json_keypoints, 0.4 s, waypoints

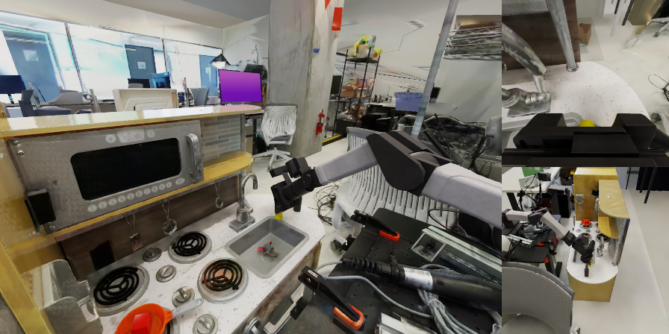R 638 -152 33, 73 -7 -68, -10 -100 -1, 29. Camera 228 402 481, 67 -64 -36, -69 -73 2
{"arm": {"points": [550.9, -143.7, 114.7, 640.5, -127.4, 32.8, 635.8, -175.9, 32.5]}}

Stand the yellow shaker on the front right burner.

{"arm": {"points": [551.3, -127.4, 157.4, 640.1, -116.7, 75.3, 636.4, -154.3, 75.0]}}
